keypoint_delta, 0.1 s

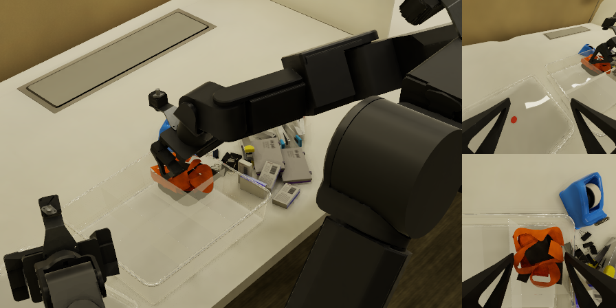R -93 883 1056, -26 94 24, 68 0 73, 83. L -256 802 757, -33 47 82, 93 0 37, 99. Camera 949, 0 63 77, 100 1 0

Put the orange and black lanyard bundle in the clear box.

R497485502497499495503499502 L500500500500500500500500500
